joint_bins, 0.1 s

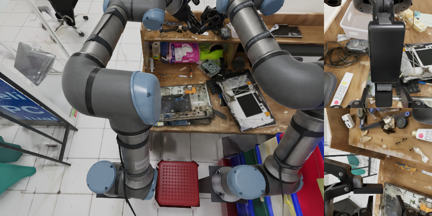R joints -82 -117 -67 -88 135 -2, 668 -125 335, -11 70 -71, 10 -70 -71, 35. L joints -96 -113 -75 -68 47 70, 664 -115 342, 10 -70 -71, -99 -15 0, 49. Camera -44 33 908, 44 2 -90, 3 -100 -1

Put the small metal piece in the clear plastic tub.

128 128 128 128 129 128 1 128 128 128 128 128 128 25
